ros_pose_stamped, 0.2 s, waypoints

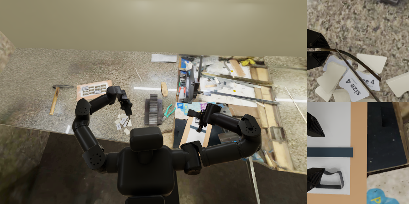R 298 -400 58, 0 1 -100, 92 -40 0, 61. L 471 169 14, -4 -1 -100, -33 94 0, 5. Camera -127 -50 1289, 48 0 -88, -3 -100 -2
right_pose: {position: {x: 0.2977, y: -0.3999, z: 0.0576}, orientation: {x: -0.837, y: -0.548, z: -0.003, w: 0.002}}
right_gripper: {position: 0.0614}
left_pose: {position: {x: 0.4710, y: 0.1693, z: 0.0143}, orientation: {x: 0.168, y: -0.986, z: 0.002, w: 0.021}}
left_gripper: {position: 0.0054}

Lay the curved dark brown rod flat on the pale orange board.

right_pose: {position: {x: 0.2978, y: -0.4000, z: 0.0576}, orientation: {x: -0.837, y: -0.547, z: -0.003, w: 0.001}}
right_gripper: {position: 0.0622}
left_pose: {position: {x: 0.4702, y: 0.1689, z: 0.0135}, orientation: {x: 0.167, y: -0.986, z: 0.006, w: 0.022}}
left_gripper: {position: 0.0000}
